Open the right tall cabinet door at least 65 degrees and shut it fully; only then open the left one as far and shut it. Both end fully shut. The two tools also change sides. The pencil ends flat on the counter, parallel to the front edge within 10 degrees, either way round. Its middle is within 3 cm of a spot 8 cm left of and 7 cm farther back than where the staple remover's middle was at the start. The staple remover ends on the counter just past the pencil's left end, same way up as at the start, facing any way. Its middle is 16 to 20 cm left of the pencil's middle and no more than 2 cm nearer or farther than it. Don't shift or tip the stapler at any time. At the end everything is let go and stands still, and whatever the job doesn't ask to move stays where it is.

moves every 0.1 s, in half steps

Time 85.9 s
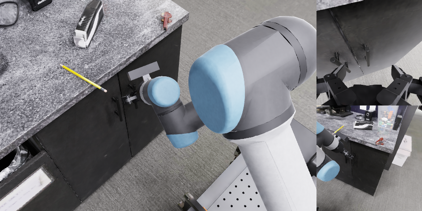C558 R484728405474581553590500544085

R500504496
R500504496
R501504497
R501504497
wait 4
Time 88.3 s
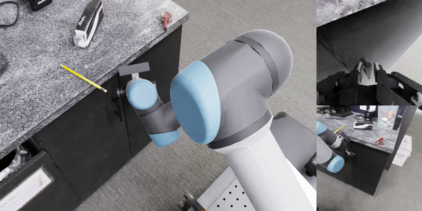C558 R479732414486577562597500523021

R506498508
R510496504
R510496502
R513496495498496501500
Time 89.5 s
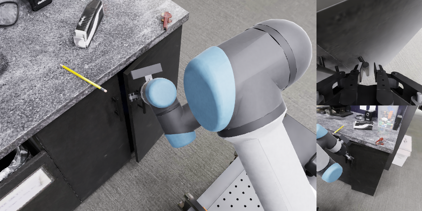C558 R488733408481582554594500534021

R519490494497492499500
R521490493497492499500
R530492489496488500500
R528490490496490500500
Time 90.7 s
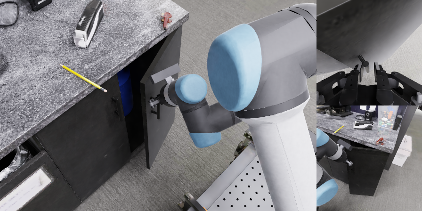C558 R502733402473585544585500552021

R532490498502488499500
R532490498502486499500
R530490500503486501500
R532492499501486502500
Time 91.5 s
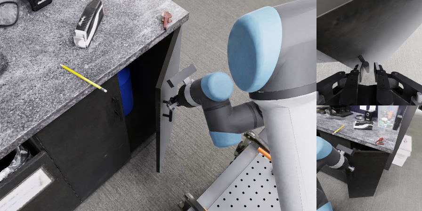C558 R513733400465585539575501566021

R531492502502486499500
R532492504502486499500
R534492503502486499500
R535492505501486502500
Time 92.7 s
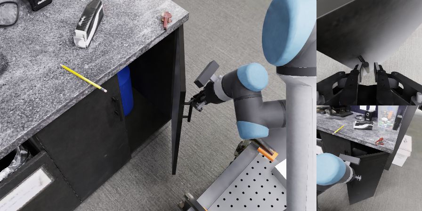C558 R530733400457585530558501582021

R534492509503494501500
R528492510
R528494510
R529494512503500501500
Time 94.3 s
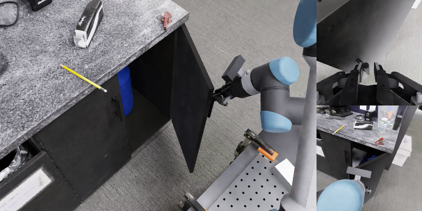C558 R549733406453583529554501584021

R515494511
R514494512503500501500
R514494512
R511494511
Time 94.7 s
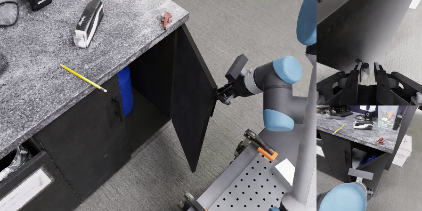C558 R551732407452583529554501584021

R511494511
R508494510
R509494511
R508494510
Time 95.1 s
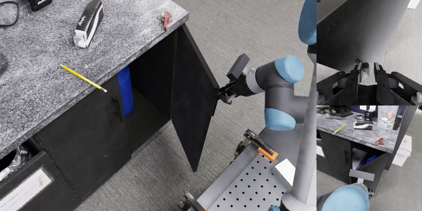C558 R552733407452583529554501584021

R508494510503500501500
R508494508
R508494508
R508496508
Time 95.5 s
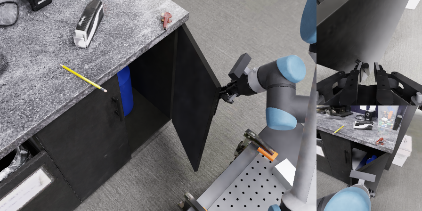C558 R553732408452583530554501584021

R508496508
R506496508
R506496508
R508496508
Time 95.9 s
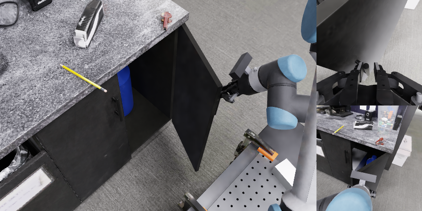C558 R554732408452583530554501584021

R508496508503498501500
R508496508
R505496507
R504496505
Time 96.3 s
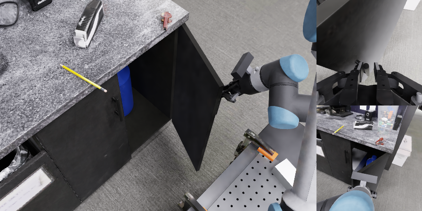C558 R555732409451582530553501585021

R502496504
R502496504
R502496504
R502496504
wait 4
R494496500500500500512
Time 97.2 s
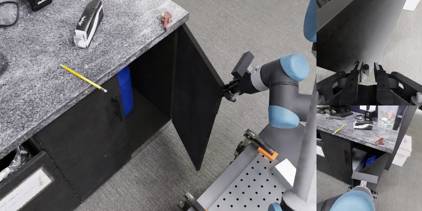C558 R555732409451582530553500585022

R489494500501500502512
R478488500501498502512
R473486498
R477490497
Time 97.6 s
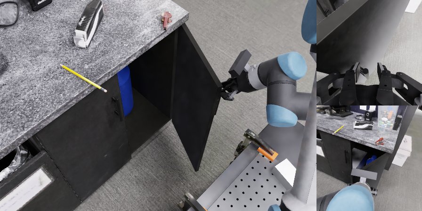C558 R552730409450581530552500585034

R479496491500496500500
R477502486
R468502481500494500500
R476502484
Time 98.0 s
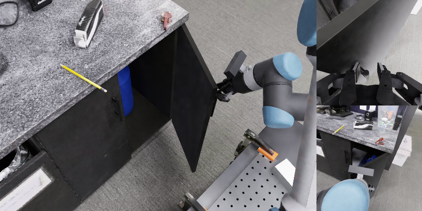C558 R548729408450581529550500587034

R477502486499494498500
R474502485
R466502482499494498500
R464502482497494499500
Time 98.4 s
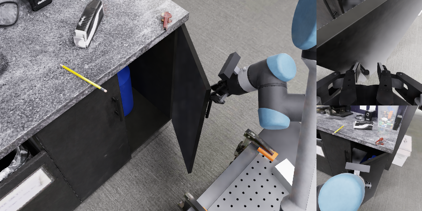C558 R544729406450582528548500588034

R475504487497494499500
R476502489
R474502489500496500500
R466502486499494498500
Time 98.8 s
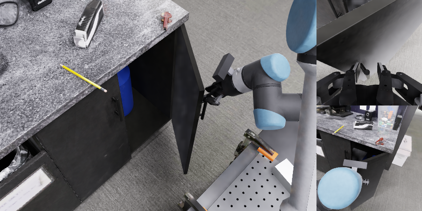C558 R539729404449582526545500589034

R464504487499492498500
R469504487499494498500
R468504490
R468504490497496499500
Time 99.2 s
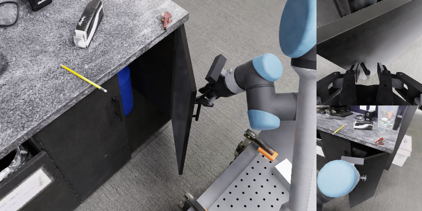C558 R533729402449582524542500591034

R464504491497494499500
R466504491497494499500
R468504492499494498500
R468506492
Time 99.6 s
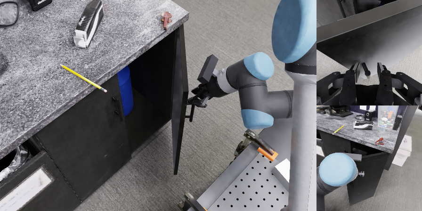C558 R528729402448583522540500592034

R466506492
R465506493500498500500
R465506493
R467506494500496500500
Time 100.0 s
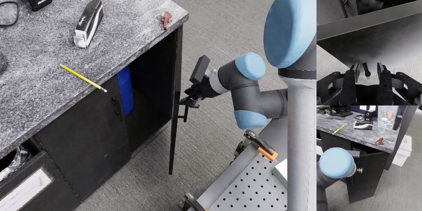C558 R522729401448583522538500593034

R467506494
R468506496
R465506495498498501500
R464506498
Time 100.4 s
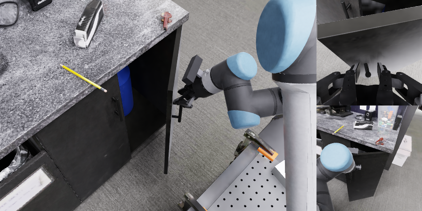C558 R516729401448583521537500593034

R466506497498496501500
R466506497
R468506496500496500500
R464506498
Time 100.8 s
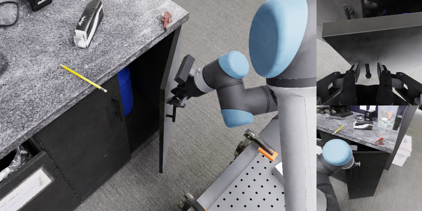C558 R510729401447582520535500594034

R465508499500496500500
R467508499
R470508500
R468506501497498499500
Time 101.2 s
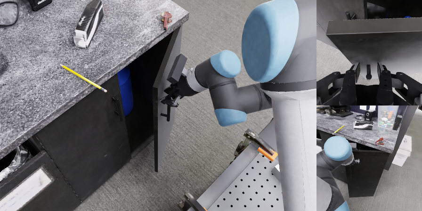C558 R505729402446582520534499594034

R466506501
R466508501498496501500
R470508500
R468508502500496500500
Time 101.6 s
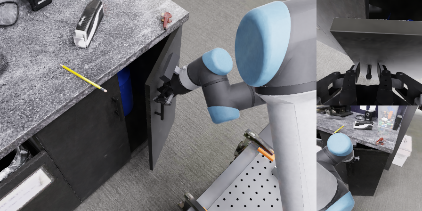C558 R499729403446582519532500595034

R468508502
R465508504497496499500
R467508503498496501500
R468508502
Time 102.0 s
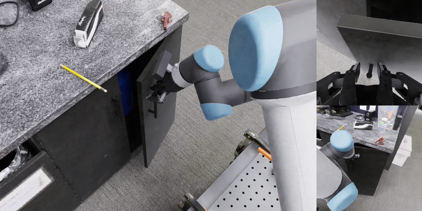C558 R493729405445582517530500595034

R469508504
R468506507499498503500
R467506509
R469508509500496504500
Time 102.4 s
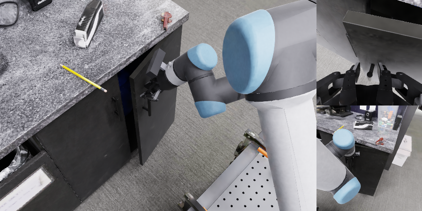C558 R488728407444581517529500596034

R474508505
R474508505500498504500
R473508507
R470508511500498504500
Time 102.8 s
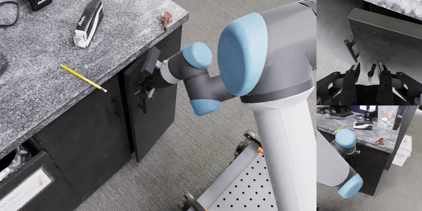C558 R483729409442579517528500596034

R477508507
R477508507502498504500
R474508511502498504500
R476508510
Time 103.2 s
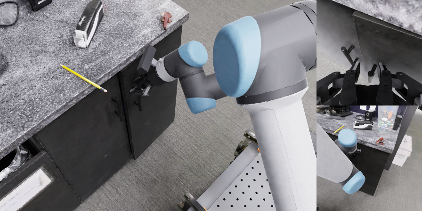C558 R479729412439578517527499596034

R482508508499498503500
R484508504
R490508508
R497508508
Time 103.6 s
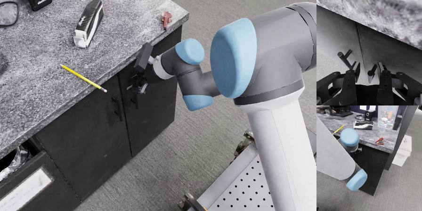C558 R477728414438577517526500596034

R504508509
R504508509
R505508507
R504508505
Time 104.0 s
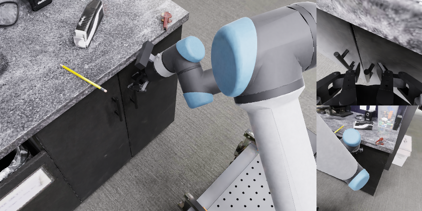C558 R477728416438577517526500596034

R503508503
R503508501
R509498496
R516486491
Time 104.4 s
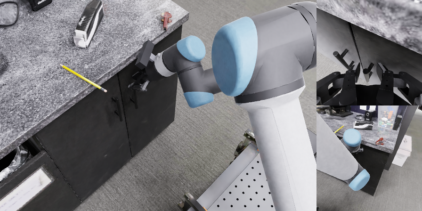C558 R478728416439577517526500596034

R526460478
R530440468498502496500
R515418448495510487500
R497408436493516479500
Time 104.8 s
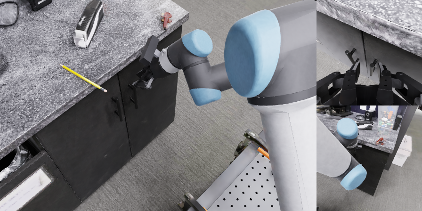C558 R482717410443580518529500596034

R473402431488520472500
R464402435488518470500
R451400440484518468500
R446400444484520468500
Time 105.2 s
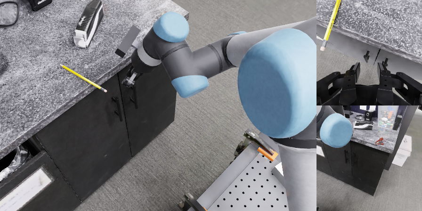C558 R475699399461591516541501591034

R443400448484520468500
R443402448484520468500
R453416455488516472500
R461432464491514478500
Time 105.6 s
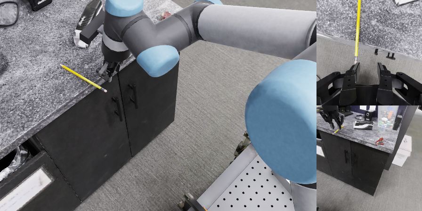C558 R466682390480597511551501586034

R481464480495508489500
R489484489498504494500
R498502496
hold
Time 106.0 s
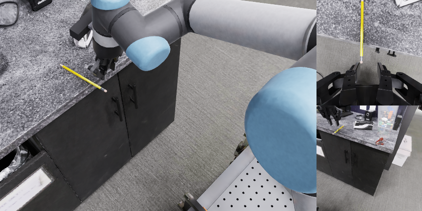C558 R464679389484598510554500584034

R499504498
R499504498
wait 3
R493504503497500499500
R474510511495500493500
R449516519490502487500
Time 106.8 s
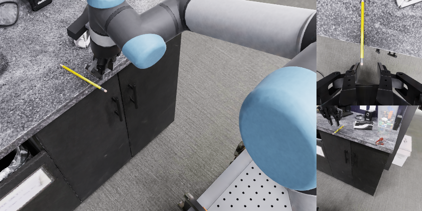C558 R462680390486599508554500584034

R431522522487502479500
R430524519487502479500
R439524510488502481500
R460518504492502486500
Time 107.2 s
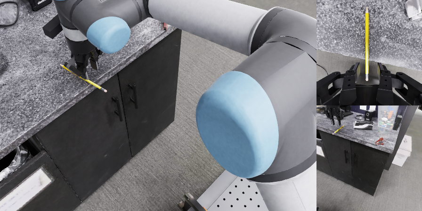C558 R451683393497600502555500584034

R481510501495500493500
R496504500
hold
hold
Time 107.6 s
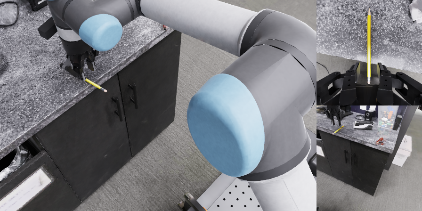C558 R449684393500600500555500584034

hold
R495506504500500500492
R490512506500500500492
R487516510500500500492
R488516507
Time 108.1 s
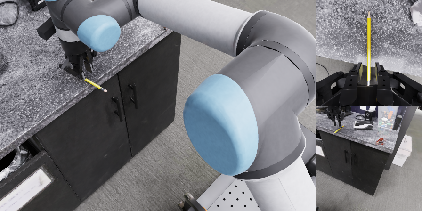C558 R447686394500600500555500584025

R488514507
R489514505
R490512506
R493512503
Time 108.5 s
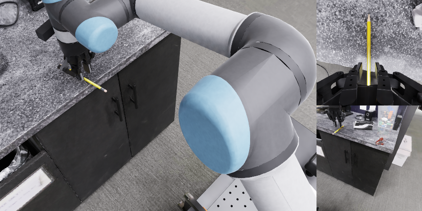C558 R446688395500600500555500584025

R493512503
R494512502
R494512502
R494510502
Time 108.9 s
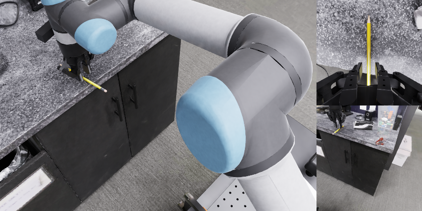C558 R445690395500600499555500584025

R494510502
R494508502
R496508502
R496506502
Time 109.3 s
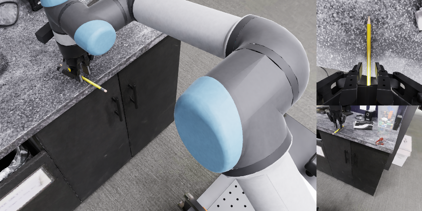C558 R444691396500600500555500584025

R496506502
R496506502
R496506502
R496506502
